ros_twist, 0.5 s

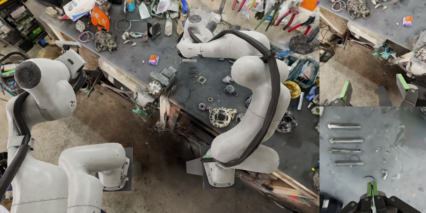R 657 -160 44, -1 0 -100, -4 100 0, 5. L 354 354 401, 50 -1 -87, -2 -100 0, 87. Camera -45 32 1088, 33 0 -94, -3 -100 -1

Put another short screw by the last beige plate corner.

right_twist: {linear: {x: -0.087, y: -0.097, z: 0.000}, angular: {x: -0.01, y: 0.00, z: -0.19}}
right_gripper: {position: 0.000}
left_twist: {linear: {x: 0.000, y: 0.000, z: 0.000}, angular: {x: 0.00, y: 0.00, z: 0.00}}
left_gripper: {position: 0.087}
